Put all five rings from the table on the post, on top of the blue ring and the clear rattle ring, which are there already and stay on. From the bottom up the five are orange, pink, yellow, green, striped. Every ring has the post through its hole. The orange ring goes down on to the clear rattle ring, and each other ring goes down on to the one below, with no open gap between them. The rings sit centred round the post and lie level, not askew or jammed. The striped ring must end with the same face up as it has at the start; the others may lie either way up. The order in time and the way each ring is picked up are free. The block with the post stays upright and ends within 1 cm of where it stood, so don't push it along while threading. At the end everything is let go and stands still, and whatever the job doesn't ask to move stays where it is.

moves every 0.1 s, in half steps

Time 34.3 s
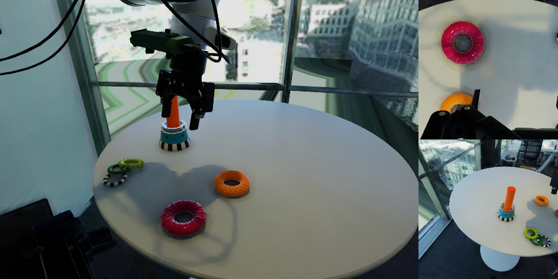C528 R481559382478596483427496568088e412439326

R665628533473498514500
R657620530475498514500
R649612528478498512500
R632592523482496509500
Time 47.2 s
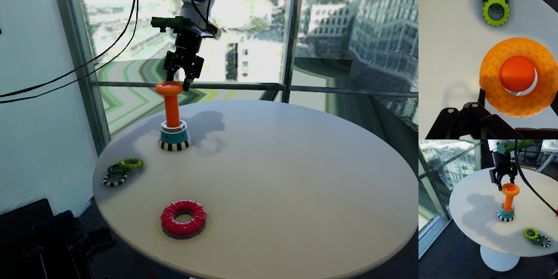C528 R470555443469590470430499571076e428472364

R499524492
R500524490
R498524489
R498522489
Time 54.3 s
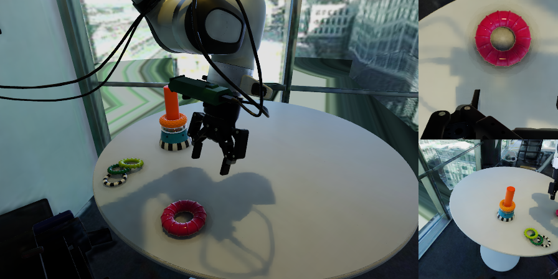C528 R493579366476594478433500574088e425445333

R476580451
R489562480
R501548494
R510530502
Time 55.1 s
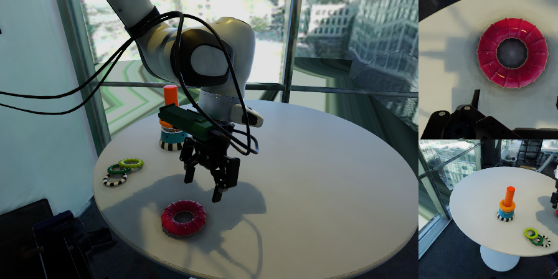C528 R490589361477595479432500574088e427446333

R511504506
R511504506
R507502505
R504500503
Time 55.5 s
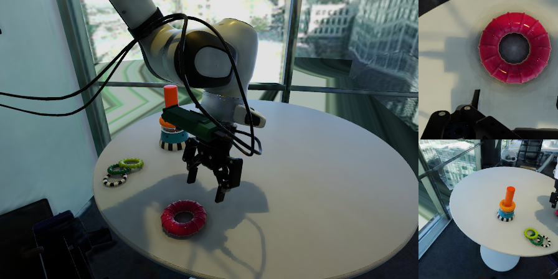C528 R491590362477595479432500574088e428447333

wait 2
R496498497
R496498497
R496498497
R496498497
R496498497
R496498497
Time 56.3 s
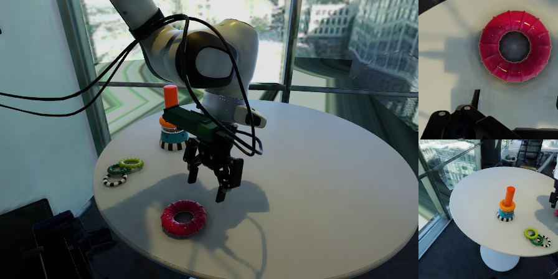C528 R491590362477595479432500573088e428447334

R496498497
R498498500
R498498500
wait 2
R495516495
R492534490
R483544483
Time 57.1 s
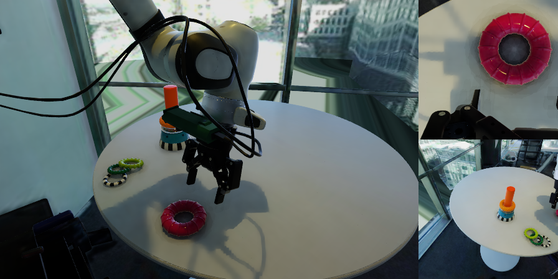C528 R490591361476595478432500574088e429448334

R478550478
R479542478
R481530480503502494500
R488520486503502494500
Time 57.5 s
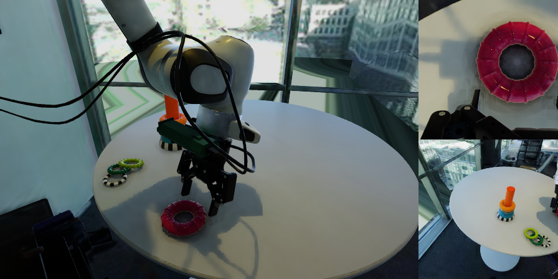C528 R487596358475594477433500574088e430449335

R492516490503500494500
R493514493503500494500
R495514493503500494500
R497512493503500494500
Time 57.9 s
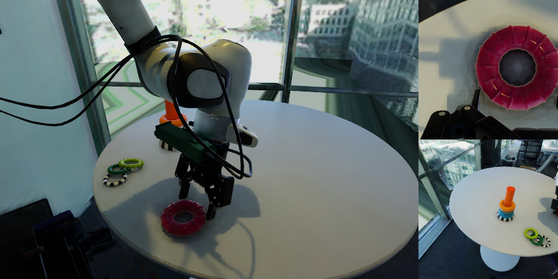C528 R486598357475594477433500574088e430449334

R499508496503500494500
R501508496503500494500
R500506498503500494500
R499504496
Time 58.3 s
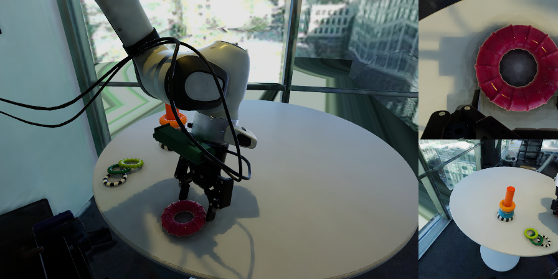C528 R486599357476595478433500574088e430449334

R499502496
hold
R500496498
R500494500
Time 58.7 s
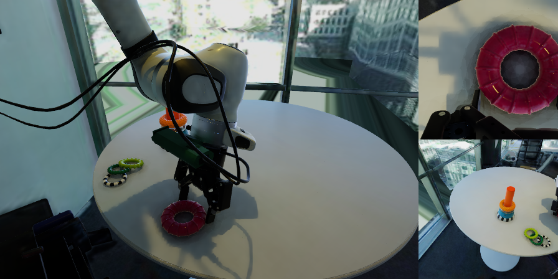C528 R486599357477595478433500574088e430449334

R500494500
R500496500
hold
hold
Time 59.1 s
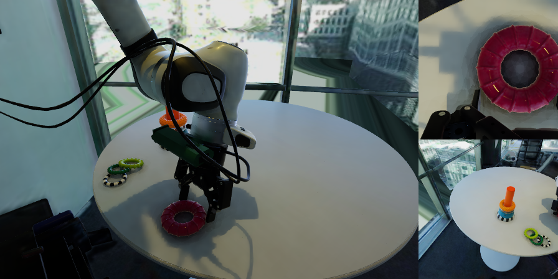C528 R486599357477595479433500574088e429448334

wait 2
R494500497
R489500494
R485500491
R486500489
R488500490
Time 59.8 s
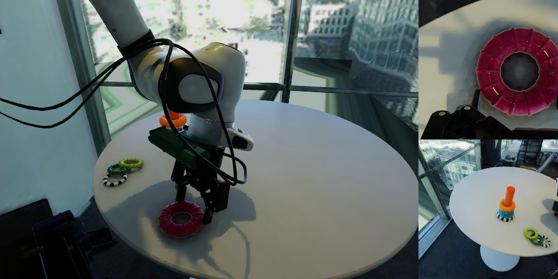C528 R484599356476595478433500574088e429448334

R491500492
R493500495
R495500495
R496500497502500498460
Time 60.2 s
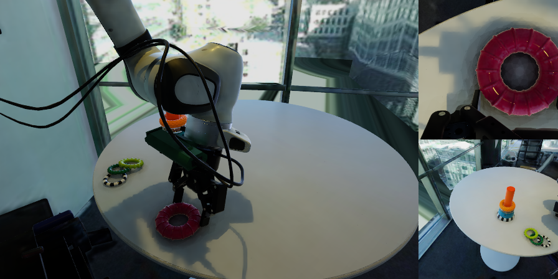C528 R483599354476595478433500574087e428447333

R496500497502500498460
R498500498502500498460
hold
R499480504
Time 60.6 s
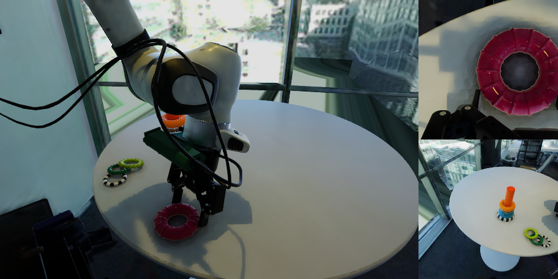C528 R482599354477595479433500574087e427446332

R501462508
R496424532
R491394551
R483372582
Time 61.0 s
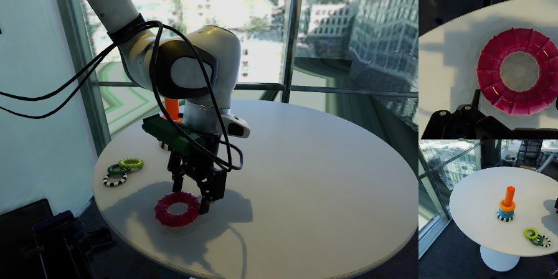C528 R483590358478595480432500574087e423443330

R481360608
R479364628
R478372638
R478386646497504506490
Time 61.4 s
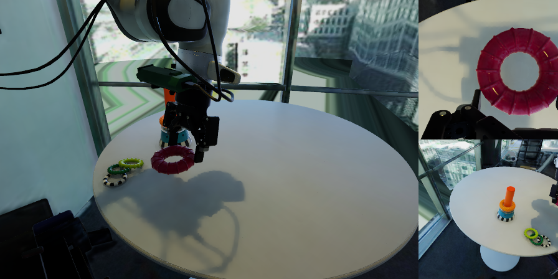C528 R480570375480596479431501573087e415439328

R477396652497504506490
R478408659499504508490
R477414666499504508490
R478426673498504510490
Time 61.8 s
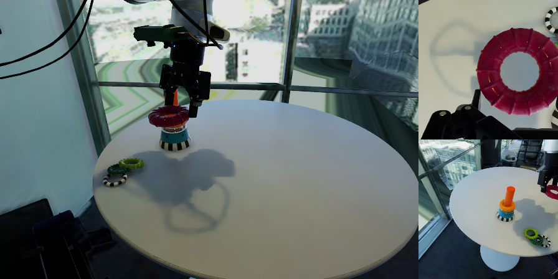C528 R477554395482596479431503573087e413440331

R479436679498504510490
R479450687498504512490
R480460692498504512490
R482480686498504512490
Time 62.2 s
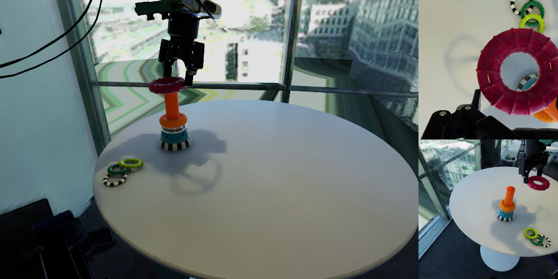C528 R475543418482596480432503573087e416445341

R481496679498504512490
R484524649498504512490
R486544625498504512490
R489552587498504512490
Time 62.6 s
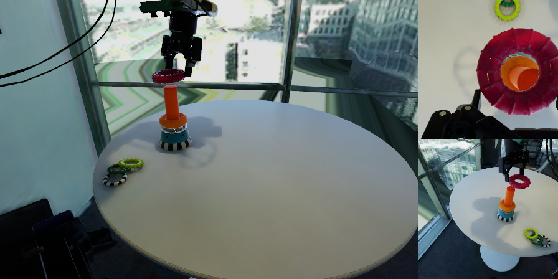C528 R473545437482596479432503573087e421454352

R489550561498504512490
R487534540498504512490
R485516530500502510490
R481506525500502510490
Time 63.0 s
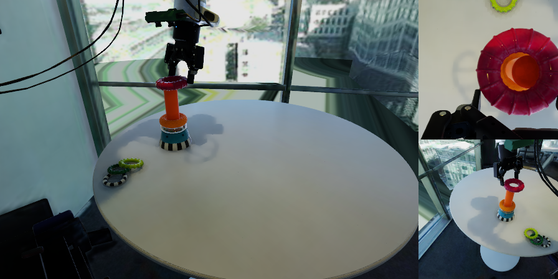C528 R474550440481596479432503573087e423459356

R480502523500502510490
R480502521500502510490
R478504521500502510490
R484506520501502508490
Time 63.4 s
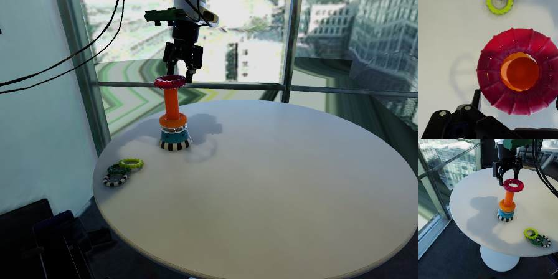C528 R473549441479595479432501574087e423460357

R491504517
R498502512
R501500506
hold
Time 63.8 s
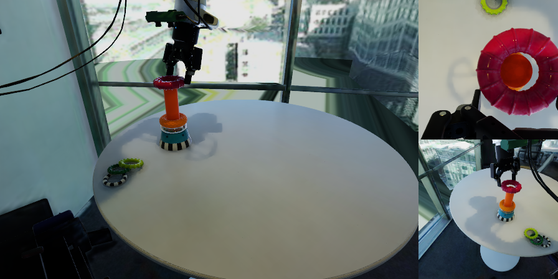C528 R472550443477595479433500574087e424462358

R500496498
R499496496
R499498496
R499498496
R499498496
R499498496
R499498496
R499498496
R499498496
R499498496
R499498496
R499498496
R499500496
R499500496
R499502496
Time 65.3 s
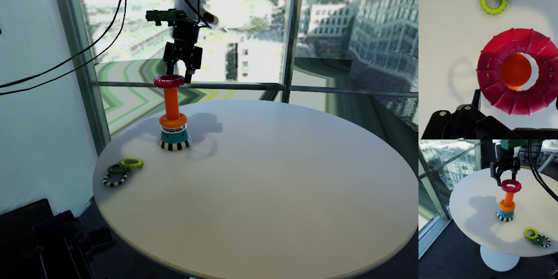C528 R472550443477595479433500574087e424462358

hold
hold
hold
hold
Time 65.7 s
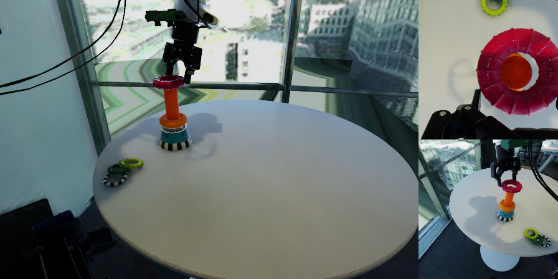C528 R471550443477595479433500574087e424461358

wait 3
R502504500
R502510500
R502516500
R504520501
R504522503
R506524503
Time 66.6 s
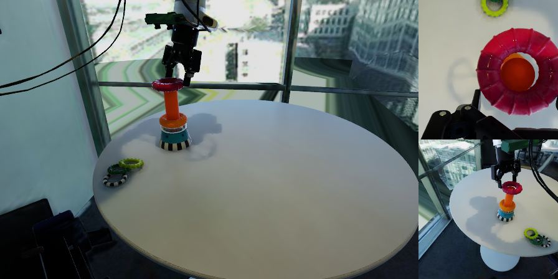C528 R471552442476595478433500574087e424461358

R505524505
R505526505
R505526505
R505528505
